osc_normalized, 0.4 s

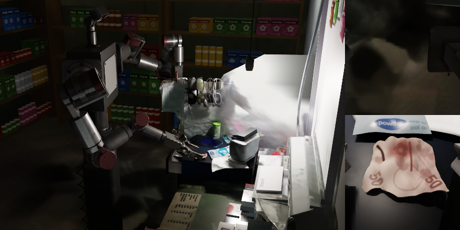R 474 -90 20, 86 20 -46, 23 -97 0, 82. L 325 457 127, 2 -3 -100, -1 -100 2, 82. Camera 511 -1776 832, -10 93 -34, 99 10 0

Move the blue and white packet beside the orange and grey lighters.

[0.172, 0.056, 0.146, -0.005, 0.012, 0.016, -0.99, 0.000, 0.000, 0.000, 0.000, 0.000, 0.000, -0.99]
